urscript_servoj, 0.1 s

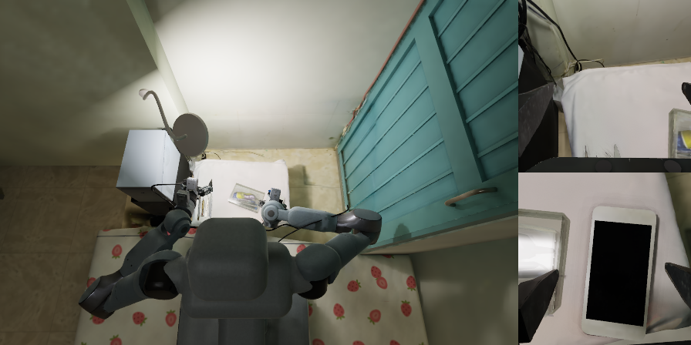R joints -20 43 -56 123 114 2 81, 342 -136 75, 36 -6 -93, -19 -98 -1, 89. L joints 84 -39 -18 -137 -61 32 -40, 425 202 234, 81 -13 -56, -15 -99 2, 101. Camera -13 -50 1416, 37 -1 -93, -1 -100 1
servoj([-0.3522, 0.7492, -0.9688, 2.1403, 1.9884, 0.0406, 1.4069]) # right
rq_move(30) # right
servoj([1.4710, -0.6784, -0.3183, -2.3988, -1.0632, 0.5624, -0.6997]) # left
rq_move(0) # left

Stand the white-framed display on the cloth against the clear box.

servoj([-0.3707, 0.7641, -0.9635, 2.1256, 1.9889, 0.0933, 1.4294]) # right
rq_move(28) # right
